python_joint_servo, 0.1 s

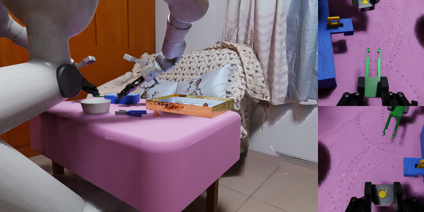R joints 53 32 -93 -59 40 -13 57, 370 -36 56, -22 79 -58, 98 20 -10, 26. L joints -47 42 84 -61 -40 -15 -61, 371 114 54, -13 -82 -55, -99 8 11, 18. Camera -518 -566 180, 92 35 -17, 36 -93 -1
right.servo_j([0.929, 0.556, -1.619, -1.034, 0.702, -0.226, 0.992])
right.gripper.move(0.026)
left.servo_j([-0.814, 0.738, 1.463, -1.063, -0.697, -0.262, -1.073])
left.gripper.move(0.018)

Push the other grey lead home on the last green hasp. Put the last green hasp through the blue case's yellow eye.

right.servo_j([0.942, 0.557, -1.599, -1.003, 0.742, -0.180, 1.001])
right.gripper.move(0.000)
left.servo_j([-0.829, 0.704, 1.447, -1.026, -0.733, -0.204, -1.069])
left.gripper.move(0.000)
